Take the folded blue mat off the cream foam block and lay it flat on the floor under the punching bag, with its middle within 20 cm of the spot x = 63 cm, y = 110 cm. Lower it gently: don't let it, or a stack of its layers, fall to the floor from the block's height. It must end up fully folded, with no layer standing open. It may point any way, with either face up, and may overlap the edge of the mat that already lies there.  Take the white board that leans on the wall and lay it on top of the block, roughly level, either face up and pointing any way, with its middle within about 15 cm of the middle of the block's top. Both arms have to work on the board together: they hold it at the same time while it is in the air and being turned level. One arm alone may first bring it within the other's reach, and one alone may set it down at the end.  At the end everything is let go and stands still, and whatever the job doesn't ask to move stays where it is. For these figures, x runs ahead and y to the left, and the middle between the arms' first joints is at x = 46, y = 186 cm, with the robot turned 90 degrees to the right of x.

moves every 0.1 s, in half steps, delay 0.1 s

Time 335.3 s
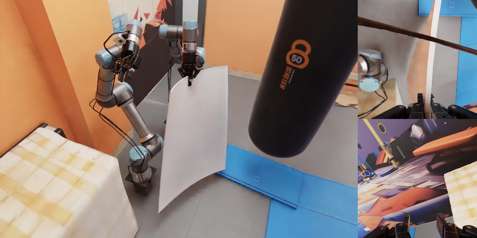C542 R444633456496533406416549521045 L512686516498590456584478451009

L455558233482530495492
L467548299486522496492
L464568262484526495492
L465582253483528493492
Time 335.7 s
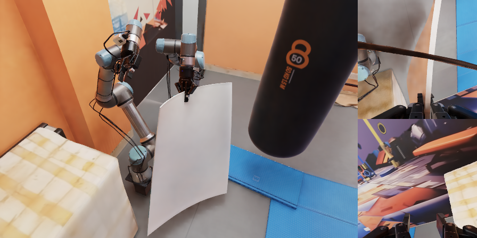C542 R444633456496533406416549521045 L507691487494587451578473443009

L473570303486522496492
L476572315486522496492
L482560359489516497492
L489542403492512496492
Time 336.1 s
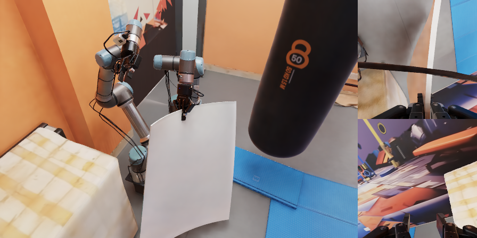C542 R444633456496533406416549521045 L503700462491584446571468438009

L494526439495508497492
L498512467
L499506484
L501502491
